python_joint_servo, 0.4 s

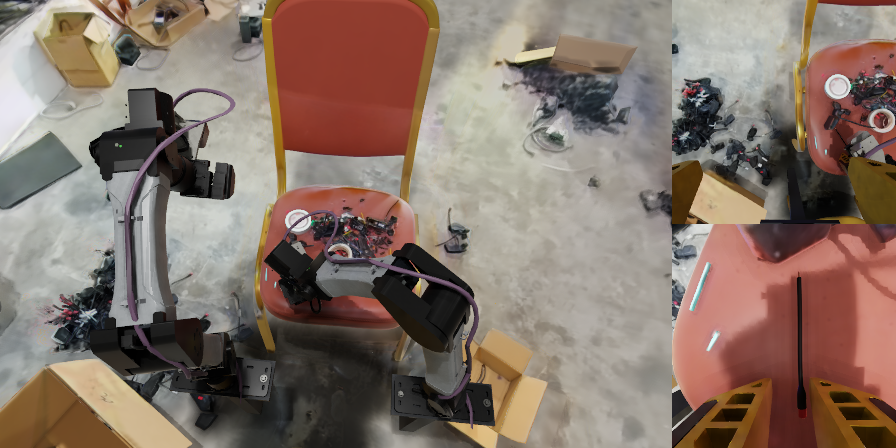R joints 60 108 59 -20 10 26, 219 99 13, 33 23 -92, 55 -84 -1, 25. L joints 13 77 98 -83 5 11, 277 282 317, 48 3 -88, 3 -100 -1, 94. Camera -159 -8 932, 52 4 -85, 10 -99 2
right.servo_j([1.053, 1.889, 1.037, -0.347, 0.175, 0.447])
right.gripper.move(0.025)
left.servo_j([0.230, 1.350, 1.710, -1.443, 0.086, 0.187])
left.gripper.move(0.094)

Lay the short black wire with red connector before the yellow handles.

right.servo_j([1.054, 1.870, 1.020, -0.389, 0.179, 0.456])
right.gripper.move(0.024)
